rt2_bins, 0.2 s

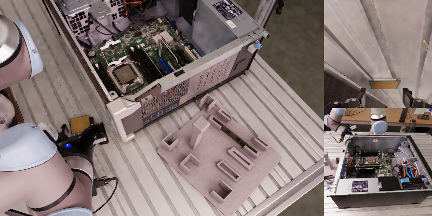R 201 -144 25, 21 78 -59, -97 26 -1, 64. Camera 251 -465 617, 24 38 -89, 86 -52 1

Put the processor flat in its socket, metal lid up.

0 129 130 125 128 128 128 68
